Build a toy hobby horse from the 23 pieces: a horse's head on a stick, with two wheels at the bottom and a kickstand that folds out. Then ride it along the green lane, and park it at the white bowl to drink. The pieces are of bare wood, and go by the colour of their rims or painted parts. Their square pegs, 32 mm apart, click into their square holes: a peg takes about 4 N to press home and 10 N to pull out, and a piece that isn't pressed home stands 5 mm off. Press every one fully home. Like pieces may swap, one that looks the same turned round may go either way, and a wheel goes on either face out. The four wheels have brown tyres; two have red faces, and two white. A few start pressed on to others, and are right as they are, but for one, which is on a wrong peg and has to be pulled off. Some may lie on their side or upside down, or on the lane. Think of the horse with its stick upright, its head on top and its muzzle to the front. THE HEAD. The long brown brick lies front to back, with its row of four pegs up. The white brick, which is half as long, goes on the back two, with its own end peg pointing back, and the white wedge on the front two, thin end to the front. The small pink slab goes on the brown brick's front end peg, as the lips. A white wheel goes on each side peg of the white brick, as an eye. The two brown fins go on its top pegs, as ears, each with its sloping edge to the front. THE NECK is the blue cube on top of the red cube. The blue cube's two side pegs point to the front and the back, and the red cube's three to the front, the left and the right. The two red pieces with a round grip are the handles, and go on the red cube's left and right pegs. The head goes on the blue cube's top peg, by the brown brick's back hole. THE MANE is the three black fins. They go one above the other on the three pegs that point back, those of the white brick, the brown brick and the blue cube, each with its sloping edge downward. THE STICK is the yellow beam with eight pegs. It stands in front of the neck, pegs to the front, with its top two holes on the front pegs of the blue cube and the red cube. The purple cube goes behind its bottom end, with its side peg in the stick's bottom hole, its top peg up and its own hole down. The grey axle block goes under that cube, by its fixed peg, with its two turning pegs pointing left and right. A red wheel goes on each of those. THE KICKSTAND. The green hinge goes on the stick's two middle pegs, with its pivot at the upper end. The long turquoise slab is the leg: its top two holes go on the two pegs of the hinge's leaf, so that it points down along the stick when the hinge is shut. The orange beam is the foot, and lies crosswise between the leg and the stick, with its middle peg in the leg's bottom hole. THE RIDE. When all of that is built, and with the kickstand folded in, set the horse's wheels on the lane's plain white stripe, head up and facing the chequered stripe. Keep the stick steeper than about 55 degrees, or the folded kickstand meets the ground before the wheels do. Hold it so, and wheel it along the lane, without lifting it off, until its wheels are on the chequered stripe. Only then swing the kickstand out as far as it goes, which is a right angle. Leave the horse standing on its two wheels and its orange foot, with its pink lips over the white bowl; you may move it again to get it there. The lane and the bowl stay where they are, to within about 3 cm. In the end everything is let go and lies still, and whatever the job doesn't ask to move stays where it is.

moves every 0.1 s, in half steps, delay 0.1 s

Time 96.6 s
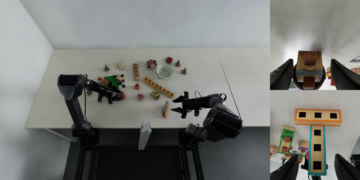C560 R558706338434572520474502404051 L473729366573569505493501600055

L502508489
L500508490
L500508490
L501506492
L501504494
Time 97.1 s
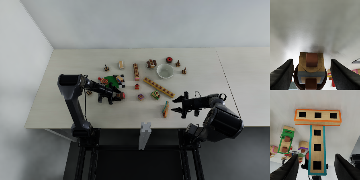C560 R558706338434572520474502404051 L473730365572569504494501600055

hold
hold
hold
L500500500500500500460
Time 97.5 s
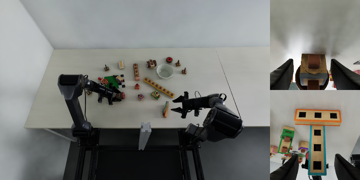C560 R558706338434572520474502404051 L473730365572570504494501600055

L500500500500500500460
L500500500500502500461
L500500500500500500471
L500500500500500500471
